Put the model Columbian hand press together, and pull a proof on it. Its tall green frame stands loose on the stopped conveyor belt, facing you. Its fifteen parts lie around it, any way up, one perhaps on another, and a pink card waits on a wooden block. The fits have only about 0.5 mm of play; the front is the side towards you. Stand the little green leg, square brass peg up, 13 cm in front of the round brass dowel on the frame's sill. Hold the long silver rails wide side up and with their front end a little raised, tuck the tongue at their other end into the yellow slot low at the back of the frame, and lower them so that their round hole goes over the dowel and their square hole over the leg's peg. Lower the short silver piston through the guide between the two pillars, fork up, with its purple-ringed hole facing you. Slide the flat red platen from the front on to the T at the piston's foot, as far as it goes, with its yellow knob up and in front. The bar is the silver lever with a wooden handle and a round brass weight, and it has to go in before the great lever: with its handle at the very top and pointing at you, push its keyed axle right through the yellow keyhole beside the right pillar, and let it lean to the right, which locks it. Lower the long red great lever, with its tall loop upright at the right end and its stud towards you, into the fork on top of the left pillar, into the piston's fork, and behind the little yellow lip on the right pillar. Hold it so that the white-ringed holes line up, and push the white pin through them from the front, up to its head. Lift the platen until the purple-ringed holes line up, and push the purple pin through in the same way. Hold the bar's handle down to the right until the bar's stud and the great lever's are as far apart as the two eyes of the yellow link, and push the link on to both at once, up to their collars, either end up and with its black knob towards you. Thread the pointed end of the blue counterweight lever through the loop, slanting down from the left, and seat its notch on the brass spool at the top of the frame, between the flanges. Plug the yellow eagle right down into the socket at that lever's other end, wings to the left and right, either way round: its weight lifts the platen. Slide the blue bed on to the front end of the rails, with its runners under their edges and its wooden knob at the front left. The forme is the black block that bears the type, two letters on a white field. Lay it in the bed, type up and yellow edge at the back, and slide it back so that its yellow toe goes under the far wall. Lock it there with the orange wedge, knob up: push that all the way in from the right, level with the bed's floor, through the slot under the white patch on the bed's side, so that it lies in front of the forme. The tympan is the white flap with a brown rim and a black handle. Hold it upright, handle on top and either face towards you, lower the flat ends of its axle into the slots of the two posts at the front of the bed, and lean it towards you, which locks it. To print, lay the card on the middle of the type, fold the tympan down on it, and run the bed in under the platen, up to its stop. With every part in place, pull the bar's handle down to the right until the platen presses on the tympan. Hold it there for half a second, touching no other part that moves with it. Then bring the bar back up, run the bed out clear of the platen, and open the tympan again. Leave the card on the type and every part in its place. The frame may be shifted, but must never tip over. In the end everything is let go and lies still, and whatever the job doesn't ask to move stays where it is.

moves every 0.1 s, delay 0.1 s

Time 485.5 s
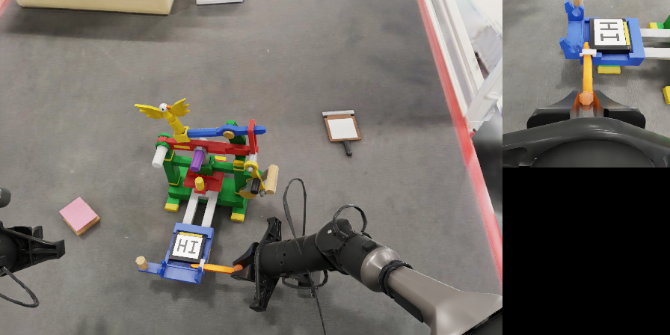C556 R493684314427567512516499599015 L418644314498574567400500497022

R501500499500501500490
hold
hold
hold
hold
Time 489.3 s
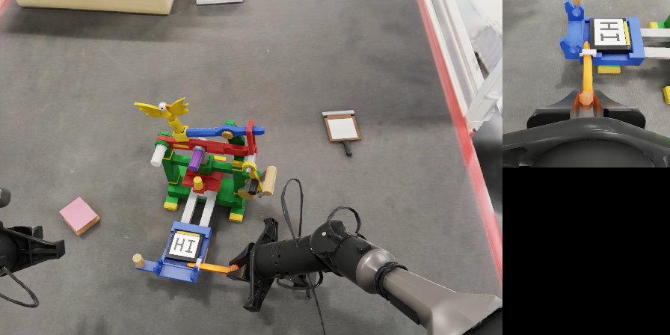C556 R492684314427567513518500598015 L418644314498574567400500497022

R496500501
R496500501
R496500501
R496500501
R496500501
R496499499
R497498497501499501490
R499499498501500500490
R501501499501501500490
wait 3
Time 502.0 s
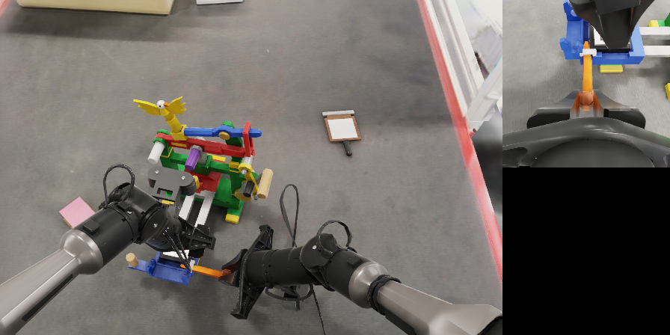C556 R488684312428567519525499597015 L467678326508596527403501524080

L495491494
L495491494
L495491493
L495491493
L495491494
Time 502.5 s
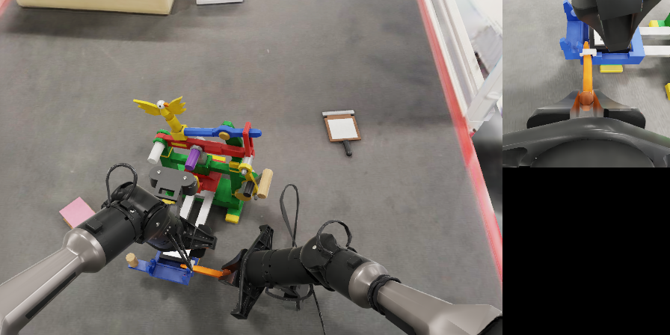C556 R488684312428567519525499597015 L467678325507596526403501524080

L496492496
L498495499
L499498500
hold
hold
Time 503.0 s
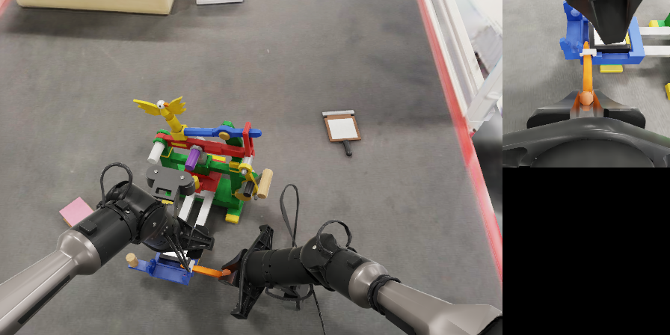C556 R488684312428567519525499597015 L466676324507596526403500524080

hold
L500507503
L501513505500499500500
L501514506
L500516506
L499517505
L499516505
L499516505
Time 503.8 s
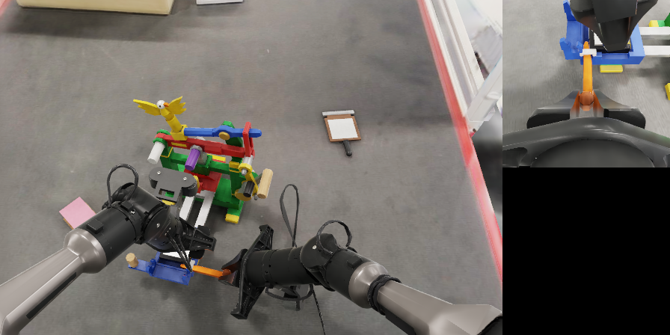C556 R488684312428567519525499597015 L467680326506596526403500525080

L498513505
L499513503
L499513502
L500513502
L500511502
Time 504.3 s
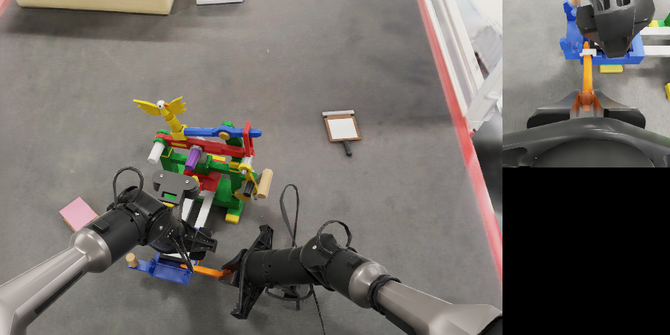C556 R488684312428567519525499597015 L467682326506596526403500525080

L500508502
L499507501
L499506501
L499506501
L499506501
L499505501
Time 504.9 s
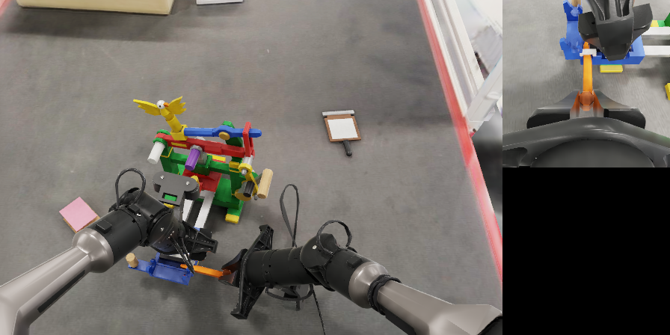C556 R488684312428567519525499597015 L467684326506596526403500524080

L499503501
L499501500
L499500500
hold
L500500501501500500460
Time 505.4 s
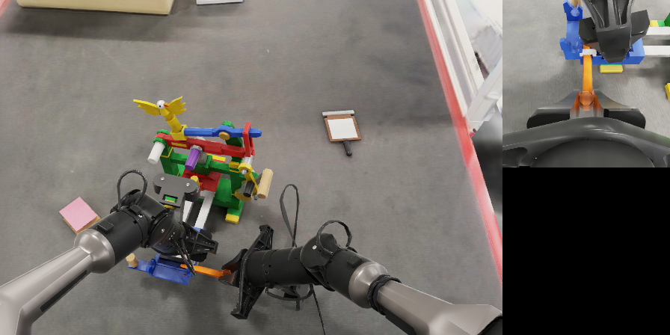C556 R488684312428567519525499597015 L467685326506596526403500524080

L500500501501500500460
L500500500501500500460
L501499499500501500460
L501500499500501500460
L501500500500501500460
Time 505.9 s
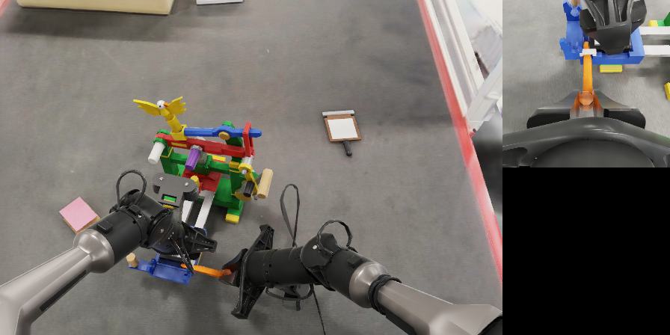C556 R488684312428567519525499597015 L467685327506596526403500523060

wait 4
L501499499
L503499499501503500490
L504498502501503501490
L504498505502504501490
L504498505502503501490
L502498505501503501490
L500498505500502501490
L501499505
L502499506501502500490
L503499505
L503499505
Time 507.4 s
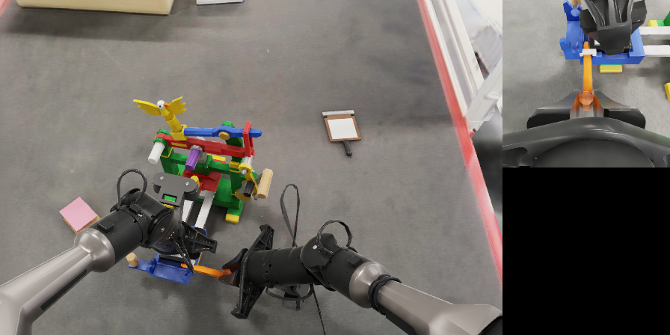C556 R488684312428567519525499597015 L467685327506596526403499524060

L503499505
L503499505
L503499505
L503499505
L502499504
L502499504
L502499504
R502500500 L501499503
R504499501 L501499503
R505499501 L499498502
R507499501 L498497502
R508500500 L497497501502501501490
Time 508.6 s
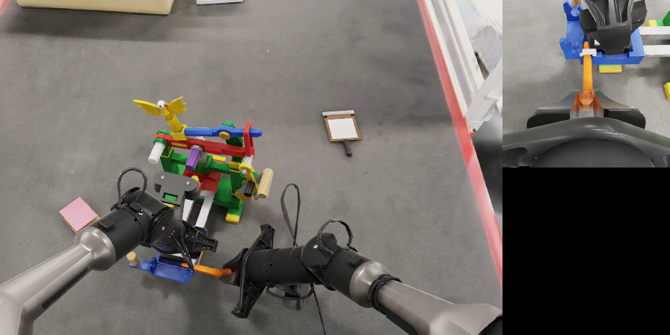C556 R489684312428567519526500597015 L467685327506596526403500524060

R509500500 L496497501
R508501499 L497499500501500501490
R504502497 L498501497
R502501497 L497501496
R500501497 L497500497
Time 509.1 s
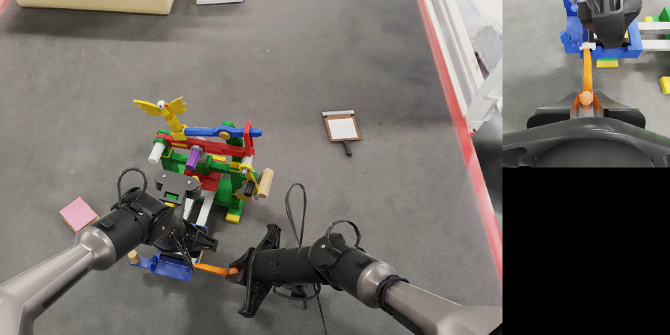C556 R491684312429567520526499597015 L467685328507596527404499527060

R500501497 L496500497499497500490
R499501497 L496500496499497500490
R499501497 L497500496499497500490
R499501498 L497500496
R499501498 L497500497
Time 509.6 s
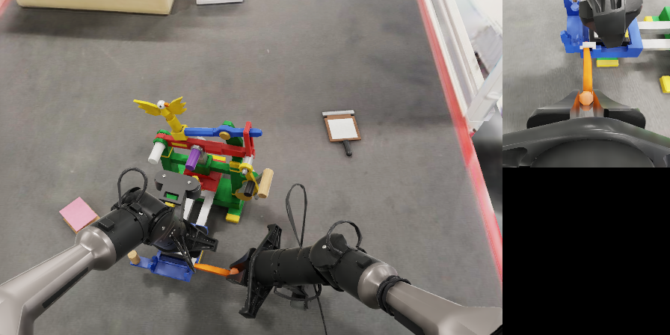C556 R492684312428567520526499597015 L467685328507596527403499526060

R499501498 L497500497
R499501498 L498500497
L498500498
L499500498
hold
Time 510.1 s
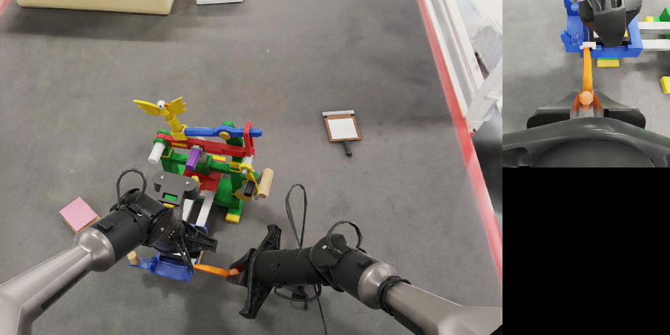C556 R492684312428567520526499597015 L467685328506596527403500524060

hold
L502499500500501501490
L505498501500502501490
L505498501
L505500502
L506502503499502501490
L503502504499501500490
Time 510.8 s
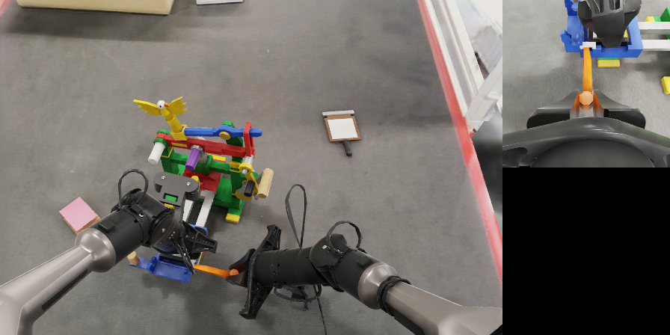C556 R491684312428567519525499597015 L467685327505596526403498525060

L500502506498500500490
L501500506500500499490
L503499506501500499490
L502499506
L503499506
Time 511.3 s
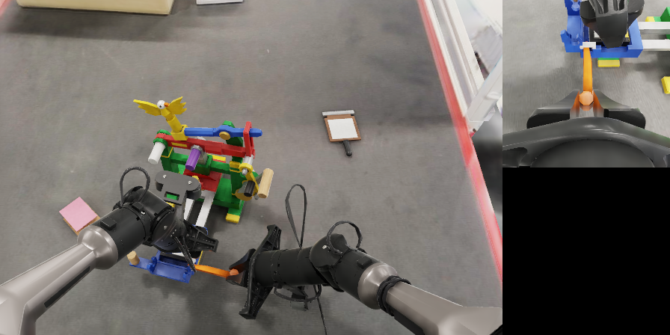C556 R491684312428567519525499597015 L467685328505597526403498525060

L503499506
L503499506
L503499506
L503499506
L502499505
L502499505
L502499504
L502499503
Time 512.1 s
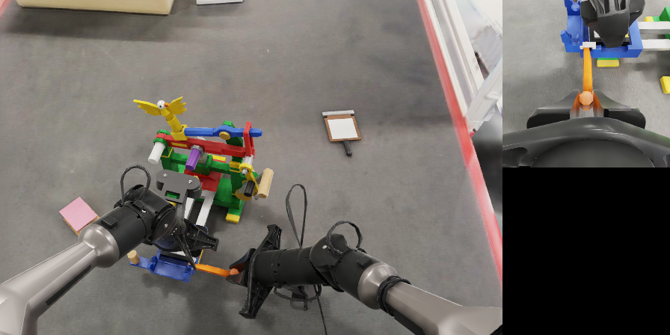C556 R492684312428567520526499597015 L467685328505597525403498525060

L502499503
L501500502
L501499502
L501499502
L501500502
L501500502
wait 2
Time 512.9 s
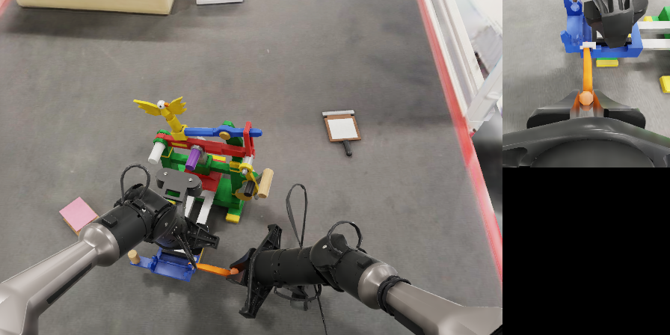C556 R492684312428567520526499596015 L468685329506596527403499525060

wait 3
R500501501500498499490 L503499497
R501502503500497499490 L505499496
R502501504500495499490 L507499496500499501490
R504501504499494500490 L508499497500497501490
R506501503500494500490 L510499496500495500490
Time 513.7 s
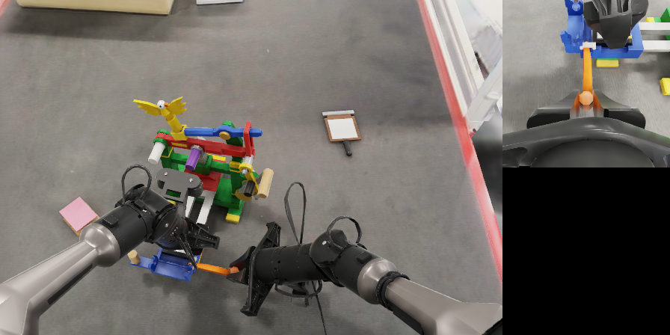C556 R492684313428567518523499597015 L468685329505596527403498525060

R507501503500495500490 L512499496500495500490
R508500502501495499490 L512499497500493499490
R508499502501495499490 L513500498499492498490
R506499501501497500490 L511500499500494497490
R503500500 L509500499500496497490
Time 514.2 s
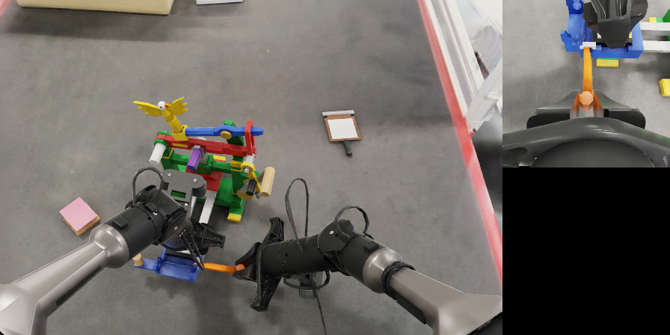C556 R495684314427567513517499599015 L470685329502596527402496519060

L507499499500497498490
L507499499500497498490
L507499499500497498490
L507499499500497498490
L506500499500497498490
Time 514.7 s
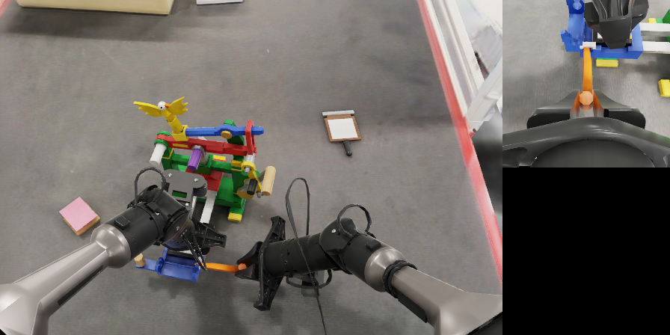C556 R495684314427567513515498599015 L470685329502596527402497518060

L505499499
L504499499
L504499499
L504499499
L503499499
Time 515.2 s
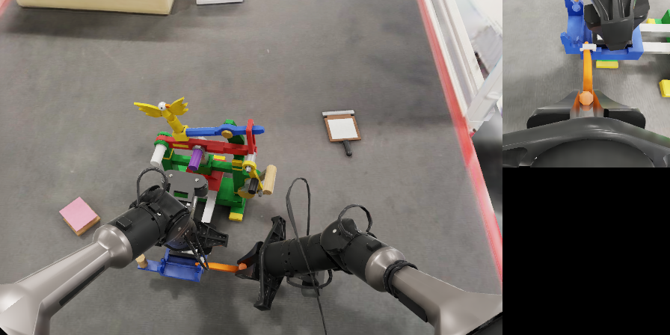C556 R495684314427567513516499599015 L471685329502596527401497517060

hold
hold
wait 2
R501498501500499500490 L502502500
R502497502 L504505500499499500490
R503497502500497500490 L506504500498498499490
